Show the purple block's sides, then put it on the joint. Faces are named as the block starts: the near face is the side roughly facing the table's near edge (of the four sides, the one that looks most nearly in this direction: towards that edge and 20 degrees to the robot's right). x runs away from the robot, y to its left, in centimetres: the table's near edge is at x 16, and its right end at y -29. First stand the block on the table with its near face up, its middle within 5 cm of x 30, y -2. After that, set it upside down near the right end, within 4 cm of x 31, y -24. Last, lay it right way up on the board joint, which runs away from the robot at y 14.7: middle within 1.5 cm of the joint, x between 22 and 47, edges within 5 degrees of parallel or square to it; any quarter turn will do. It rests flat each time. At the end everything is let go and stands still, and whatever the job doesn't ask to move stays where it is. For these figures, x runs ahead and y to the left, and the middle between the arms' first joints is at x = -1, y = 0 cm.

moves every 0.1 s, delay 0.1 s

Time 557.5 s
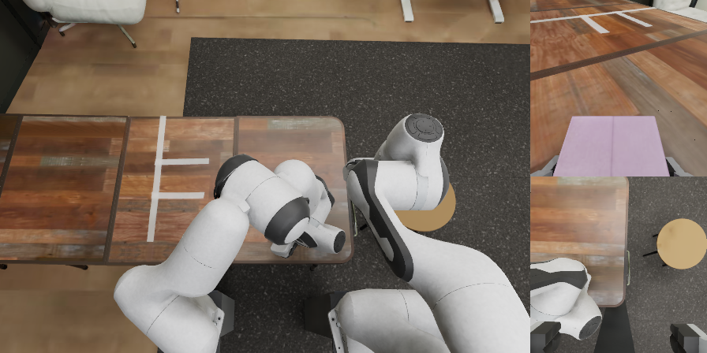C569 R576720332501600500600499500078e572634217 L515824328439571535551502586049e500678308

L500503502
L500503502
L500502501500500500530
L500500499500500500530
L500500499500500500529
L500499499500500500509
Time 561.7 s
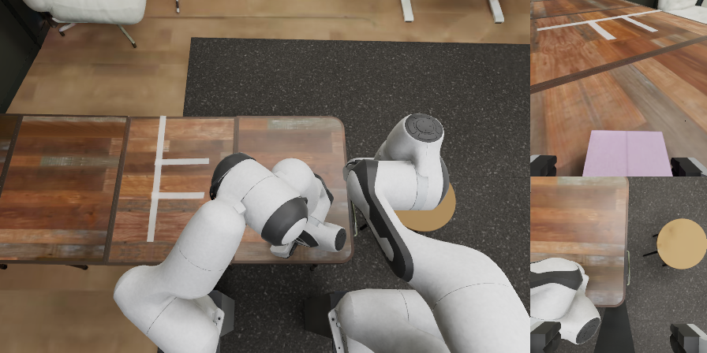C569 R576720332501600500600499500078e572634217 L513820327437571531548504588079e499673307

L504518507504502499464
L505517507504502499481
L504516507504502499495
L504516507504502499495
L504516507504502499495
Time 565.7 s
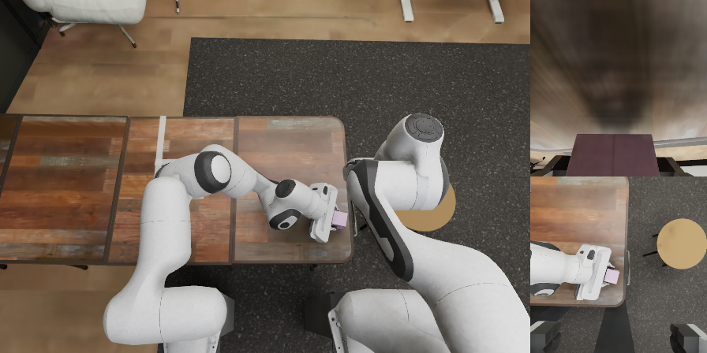C569 R576720332501600500600499500078e572634217 L569820331568571482527499596049e457714334

L506522492
L506520493
L506518493
L506518493
L506518493
L506518493
L506518493
L506518492
L506518492
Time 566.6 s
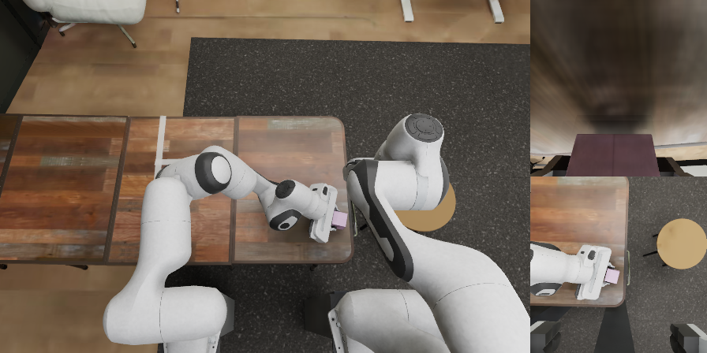C569 R576720332501600500600499500078e572634217 L569821331568571482526499596049e457716334

L505517492
L505515493
L504513494
L504512495
L504511495
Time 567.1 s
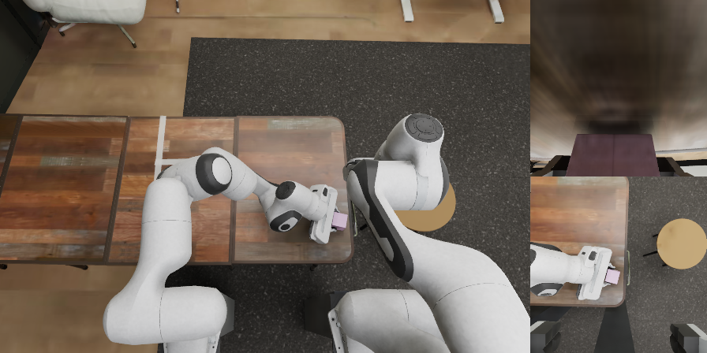C569 R576720332501600500600499500078e572634217 L570822331568570482526500596049e457718333

L504511494
L504511494
L504511494
L504511494
L504511494
L504511494
L504511494
L503509496
L501506498
L500503500
L499503501
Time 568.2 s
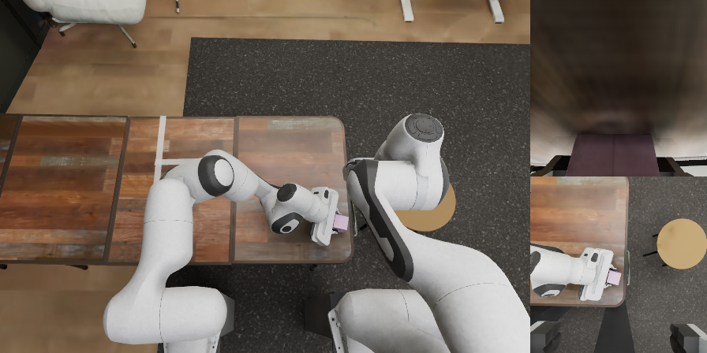C569 R576720332501600500600499500078e572634217 L571824329569570481527500596049e458720333

L499503501
L499502499500500500530
L500500498500500500530
L500500498500500500529
L500500499500500500509
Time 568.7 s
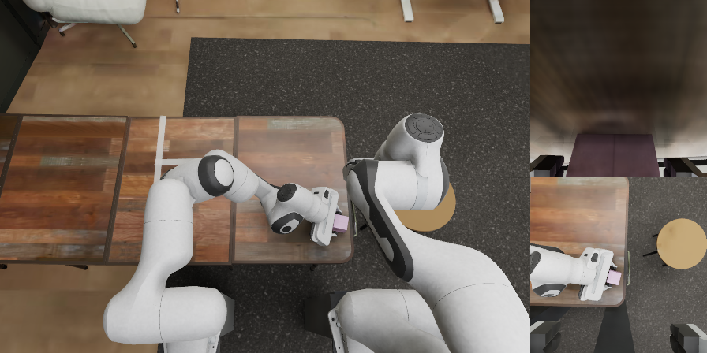C569 R576720332501600500600499500078e572634217 L571824329569570481527500596074e458720333

L491489501
L483478504
L475466506
L469456506
L470462502
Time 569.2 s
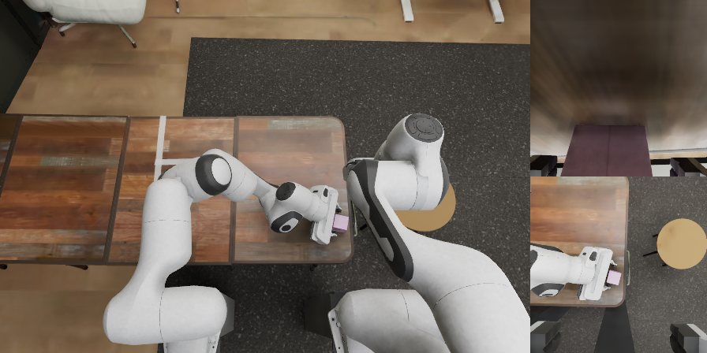C569 R576720332501600500600499500078e572634217 L570821331570569482525500597078e456719333

L475472498500502503500
L481483494500503504500
L487489492500503504500
L490492492500502503500
L490492494500502503500
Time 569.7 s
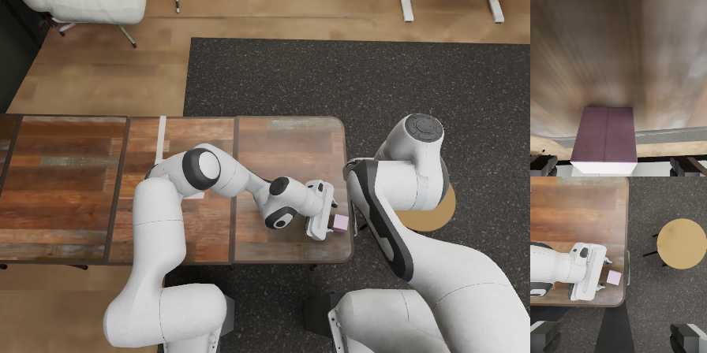C569 R576720332501600500600499500078e572634217 L566815332571569482525500597078e450713334

L490492495500502503500
L490492495501502503500
L490492495501502503500e499481501
L490492496501502503500
L490492496501502503500
L490492496501502503500
L490492496501502503500
L490492496501502503500
L490493497501501503500
L491495499
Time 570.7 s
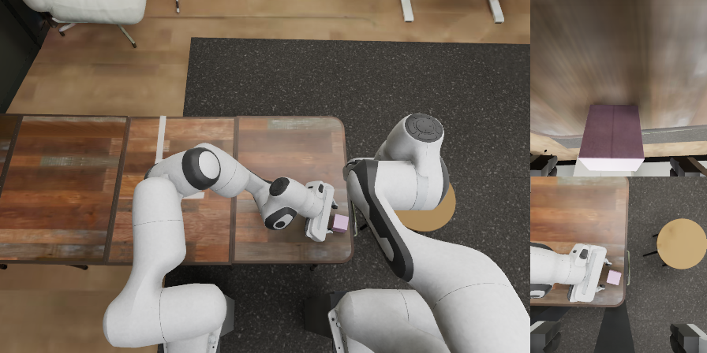C569 R576720332501600500600499500078e572634217 L566814331570569481526500597078e450712334

L493496500
L497498501
hold
hold
hold
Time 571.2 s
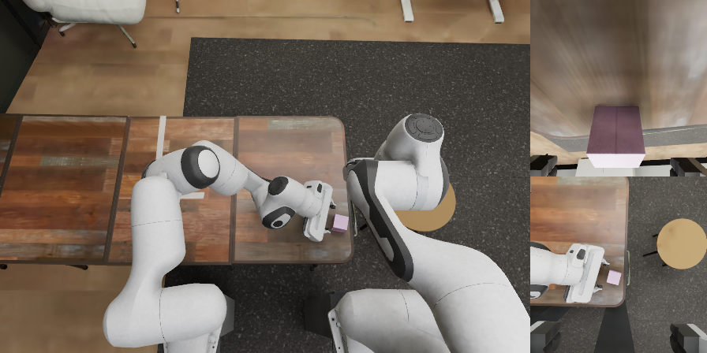C569 R576720332501600500600499500078e572634217 L564813331569570481527500596078e450709334

hold
L510511497
L521521495
L531530494
L530527497
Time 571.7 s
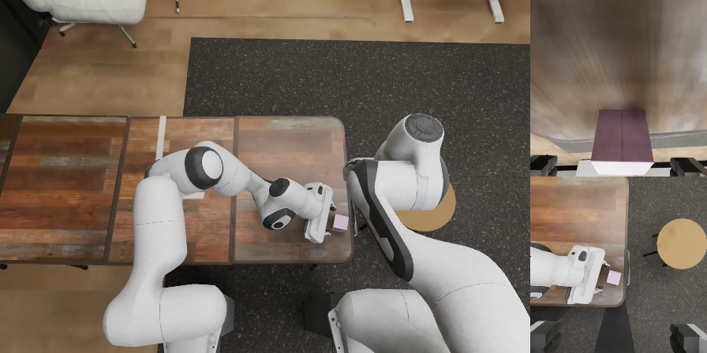C569 R576720332501600500600499500078e572634217 L565815329567571480527501596078e453709334

L530528499
L527529500499497497500
L519526502498497496500
L514523502498496496500
L510518503498496496465e501527497
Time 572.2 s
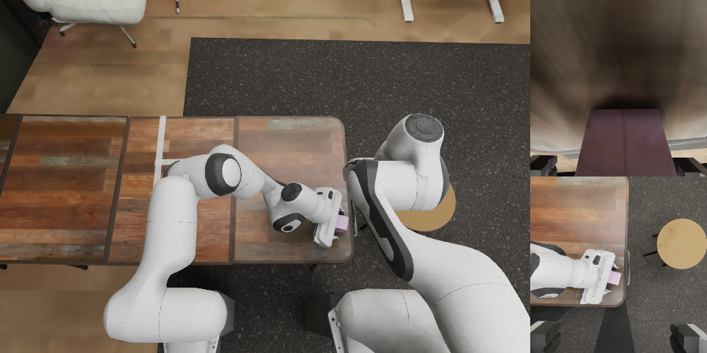C569 R576720332501600500600499500078e572634217 L572821327566573480529500596078e463713333

L508514503498497497465
L508511503499498497481
L507510502499498497495
L507510502499498497495
L507510502499498497495
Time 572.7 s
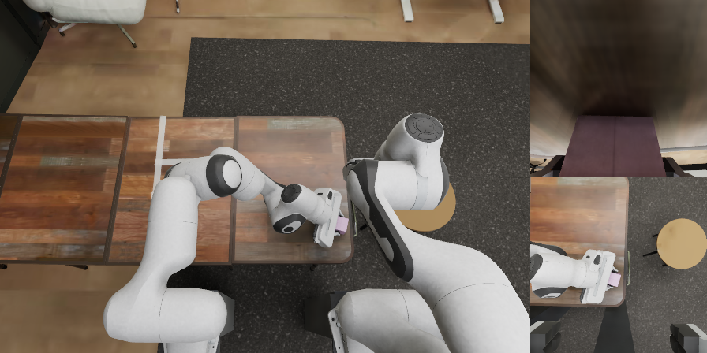C569 R576720332501600500600499500078e572634217 L573822327567572481527501596049e463715333

L507496502499498497460
L507481502499498497490
L501478501498500505490
L492477500496501514490
L481480500495502523490
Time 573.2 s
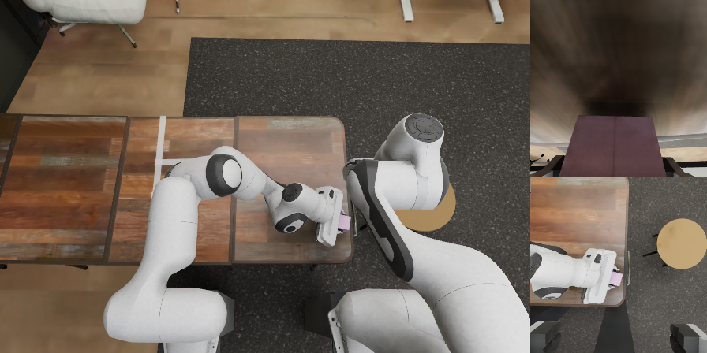C569 R576720332501600500600499500078e572634217 L575820328567572481525502597049e463713333

L473480500495503527490e505434496
L467482500495503529490
L463484498495504529490
L460487497496505528490
L458489497497505527490
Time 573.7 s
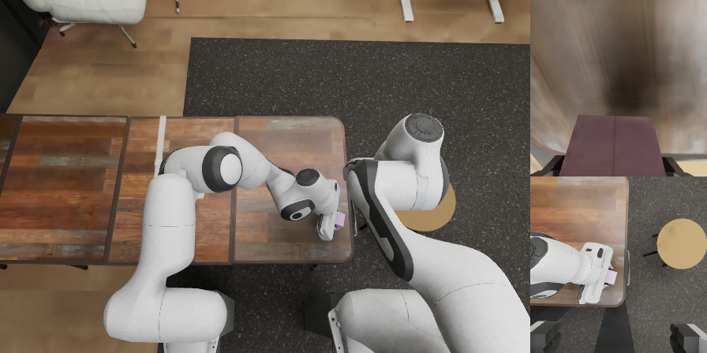C569 R576720332501600500600499500078e572634217 L566816330541588475526516595049e465696332

L455491498498505527490
L453492498498505527490
L451494498500506527490
L449495499502506528490e521460481
L449496500505506527490e526462478
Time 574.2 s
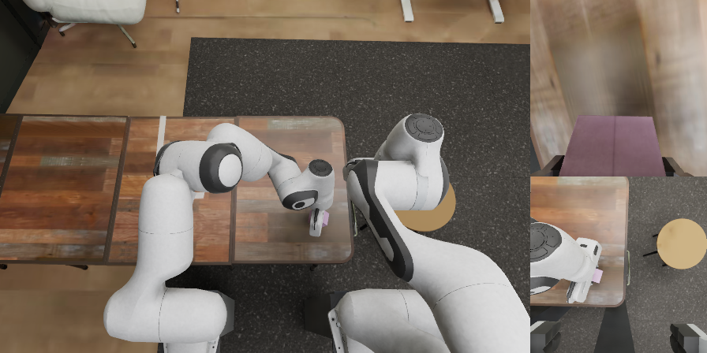C569 R576720332501600500600499500078e572634217 L550814332507596472525525593049e466684328

L450496500507507527490
L452496500509507526490
L452496500510506525490
L454499501512506524490
L454501501514507524490
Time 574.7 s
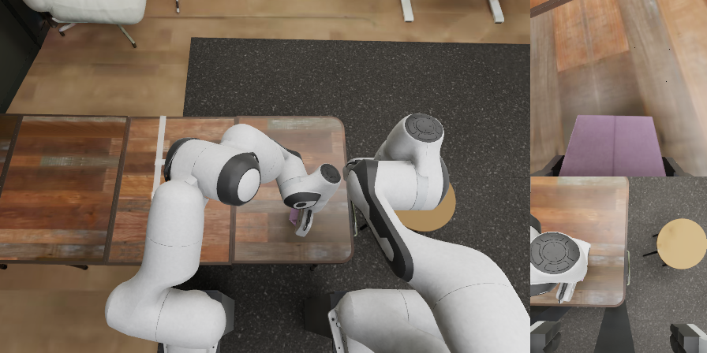C569 R576720332501600500600499500078e572634217 L533815333475595482523524594049e476674322

L457503501514507523490
L460504501515506523490
L464505501516505522490e533498481
L467506501517505522490e535503481
L472508501517505522490
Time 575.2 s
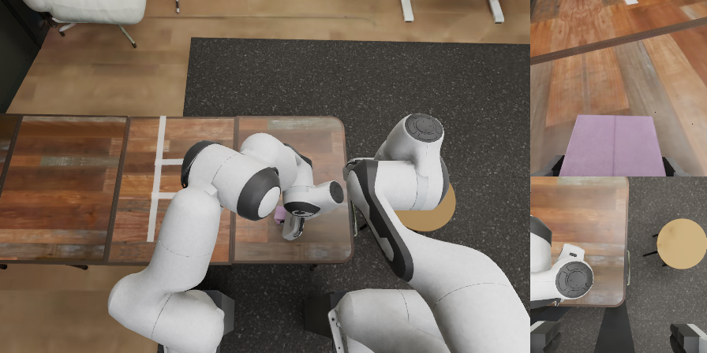C569 R576720332501600500600499500078e572634217 L519817335448586500522513597049e486672316

L477509502516504521490
L485509502512503515490
L492514502507503509490
L495519503503502505490
L494519503500501504490
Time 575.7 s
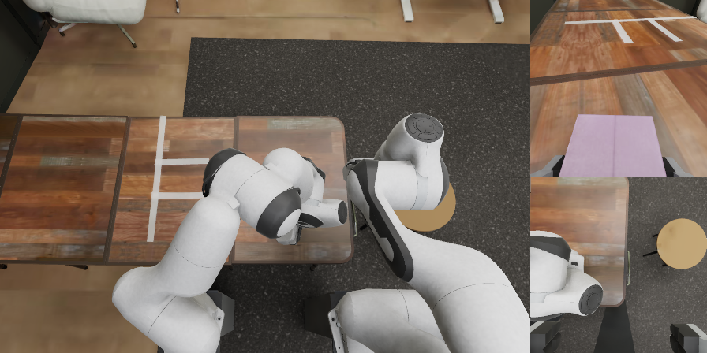C569 R576720332501600500600499500078e572634217 L513817335434573516524500597049e495673310

L494520503500501503490
L495520502499501503490
L496520501499502502490
L497520500499502502490
L497519500
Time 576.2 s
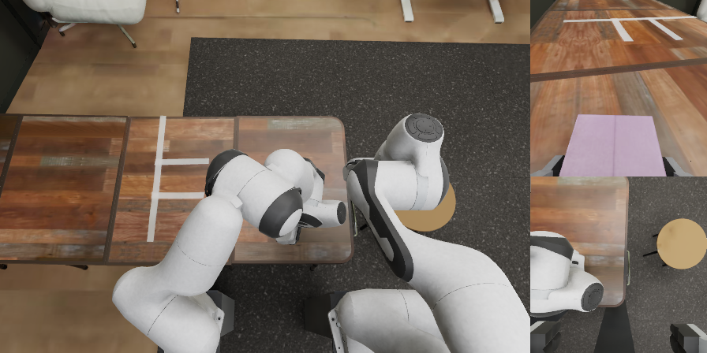C569 R576720332501600500600499500078e572634217 L513820336433572516523500597049e496676311

L497519500
L497518500
L497516500
L498514499
L498513499
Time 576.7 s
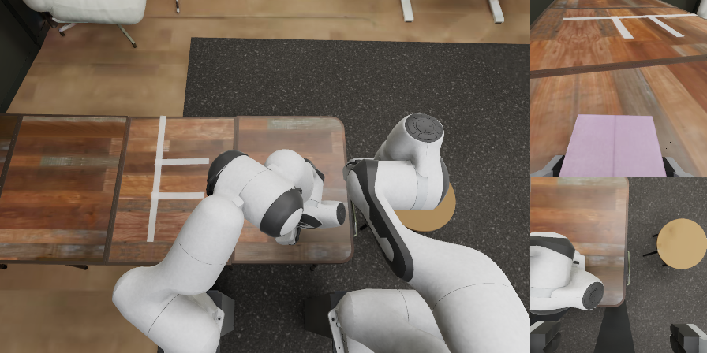C569 R576720332501600500600499500078e572634217 L513822336433572516523501597049e497678311

L498513499
L498513499
L497513499
L497513499
L497513499
L497513499
L497513499
L498511499
L498510499
L498510499
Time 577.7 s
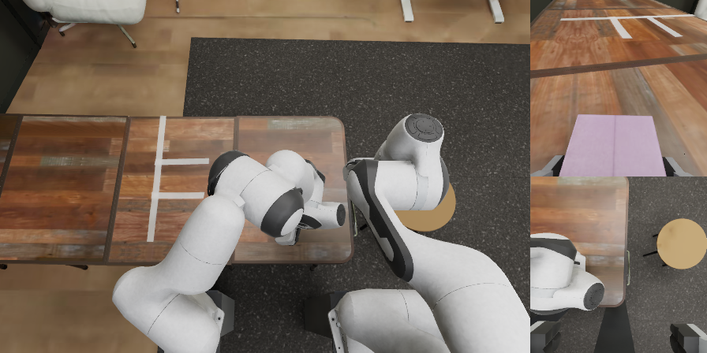C569 R576720332501600500600499500078e572634217 L512823336432571517525500597049e497678312

L498510499
L498510499
L499505499499500500530
L500500498499500500530
L500500498499500500529
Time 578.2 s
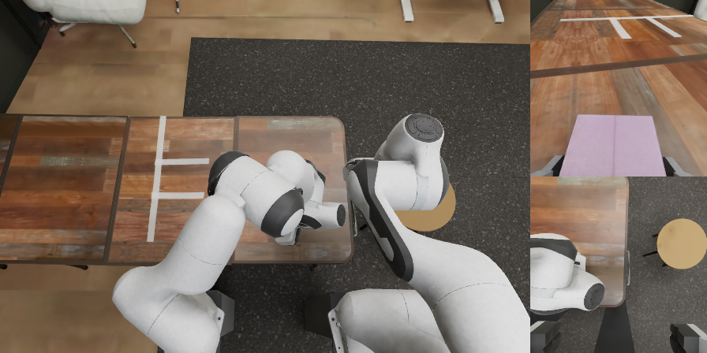C569 R576720332501600500600499500078e572634217 L512823336432571517525500597059e497679312

L500499499499500500510
L506490498493500494500
L512482496487499488500
L512477496482499483500
L506471497480497481500
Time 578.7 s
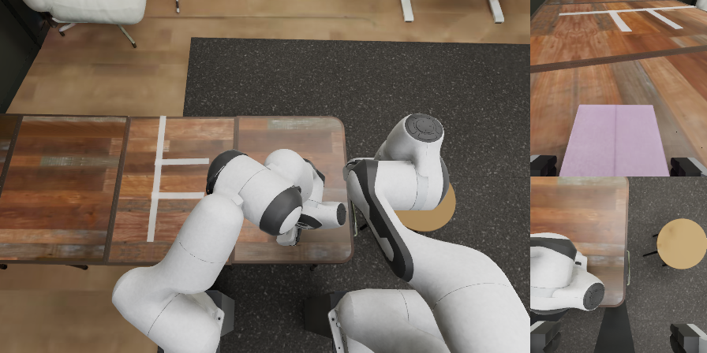C569 R576720332501600500600499500078e572634217 L515823335436575514526504597079e495678313

L497468497479496479500
L492468494479495478500
L489470492480495477500
L488472491482495477500
L487474491484494476500
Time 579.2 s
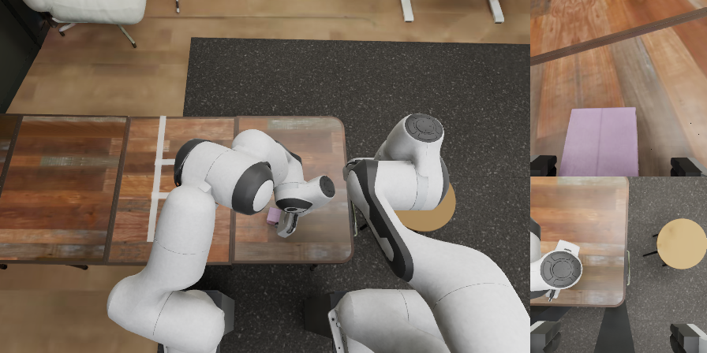C569 R576720332501600500600499500078e572634217 L517818337457590492524520595079e479672319

L486476492486494475500
L486478492490494474500
L485479493492494473500e448481499
L485480493495494473500
L485480494498495473500
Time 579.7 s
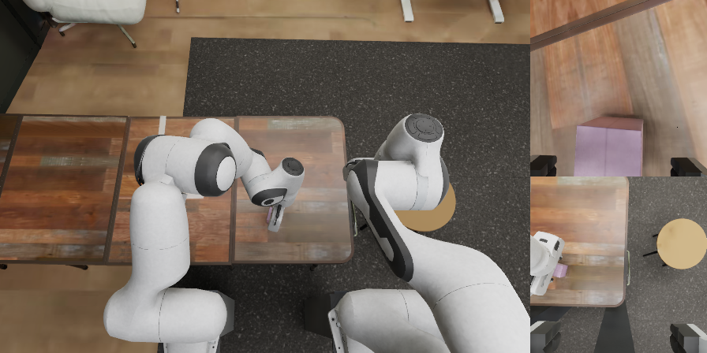C569 R576720332501600500600499500078e572634217 L513815337490597477524525594079e460670324

L486481495501495473500
L488483495502496474500
L491486494502497481500
L493491494503498480500
L496494495504499478500
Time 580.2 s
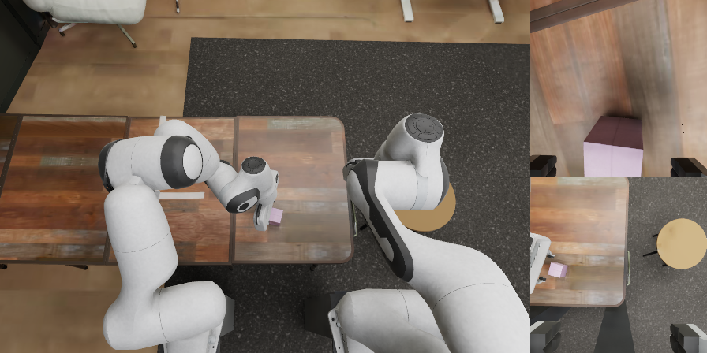C569 R576720332501600500600499500078e572634217 L508812338520596479524516596079e442670325

L497496496506500474500
L495498496507500472500
L496499496505500479500
L498498496503500486500
L502496497502500492500
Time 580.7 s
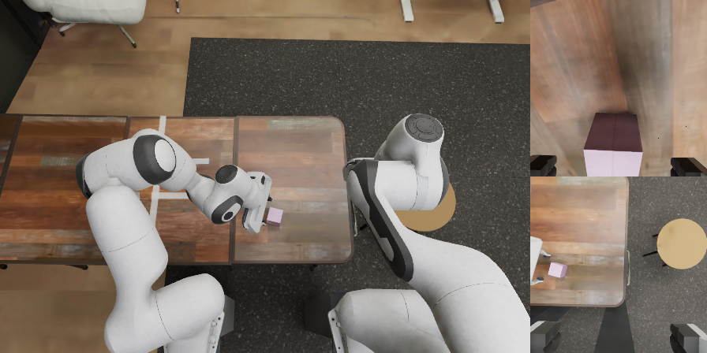C569 R576720332501600500600499500078e572634217 L506812338544589485525503597079e429678326

L506493498502501495500
L505492499502502497500
L503493499502502498500
L501494499
L500495499
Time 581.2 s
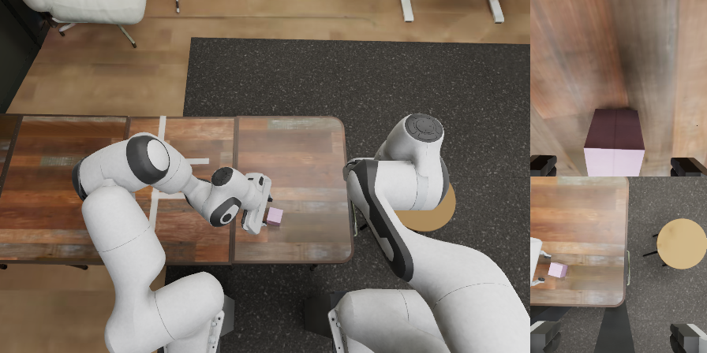C569 R576720332501600500600499500078e572634217 L507812337548587486524502597079e425681326

L500495499
L500495499
L500495499
L500495499
L499495499
L499496498
L498496498
L498497498
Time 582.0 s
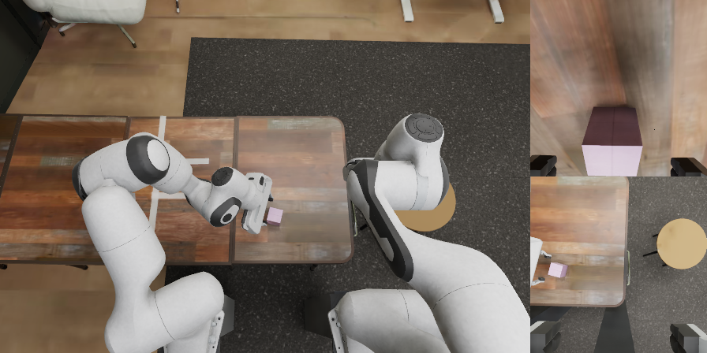C569 R576720332501600500600499500078e572634217 L508812338548586486526501597079e425681326

L498497498
L497497498
L497497498
L497497498
L497497498
L497497498
L497497498
L497497499
L498497499
L499498500
L500498500
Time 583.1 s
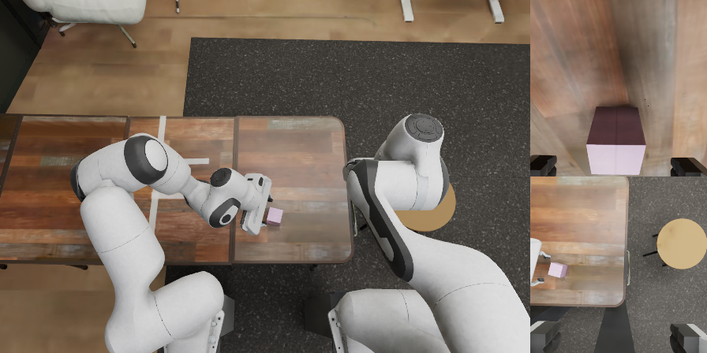C569 R576720332501600500600499500078e572634217 L507812337549586486526501597079e425681326

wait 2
L506512499
L513525497500502501500
L520537495
L524542496
L525543498
L519536501
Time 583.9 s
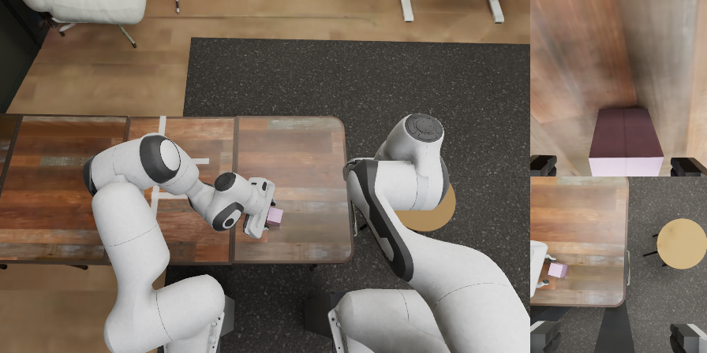C569 R576720332501600500600499500078e572634217 L510817334548586486529500596079e430684328

L513528504
L507520506499497501465
L504514507499496501465
L503511506499497501481
L503511505499497501495
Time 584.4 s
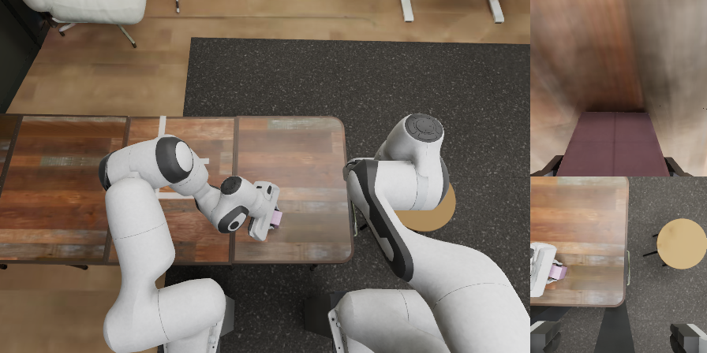C569 R576720332501600500600499500078e572634217 L514822333549586485530499595049e435690331

L503511505499497501495
L503511505499497501495
L503497505499497501460
L503483505499497501490
L499478506497496509490
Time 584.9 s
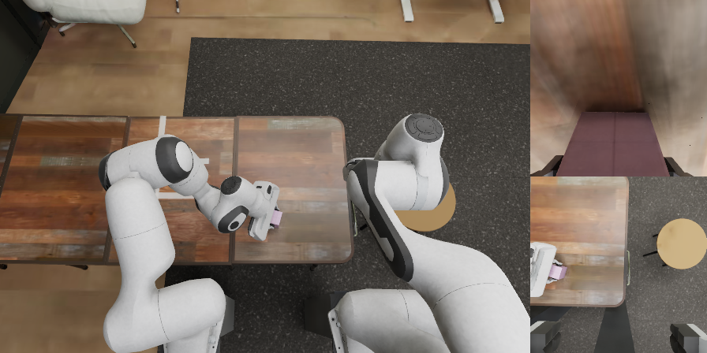C569 R576720332501600500600499500078e572634217 L514822334549586485530499595049e436689331

L494475507495496517490
L486477507494496525490
L482477507494497529490
L480478508495498531490
L477480508495499531490e551445476
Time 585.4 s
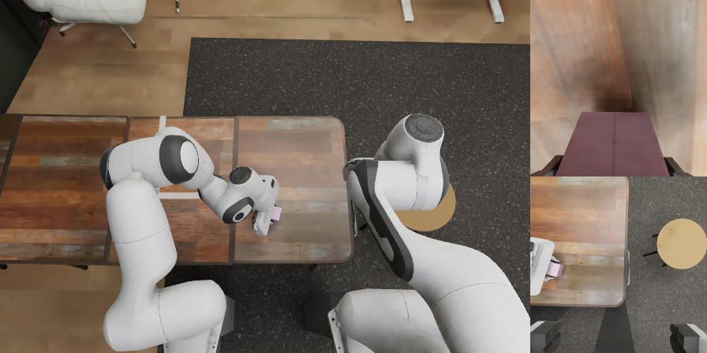C569 R576720332501600500600499500078e572634217 L512818337533592481525511596049e441679328

L473483510496499531490e549453476
L472485512497500530490
L471487515499500530490
L472489518500500529490
L471491519501500529490
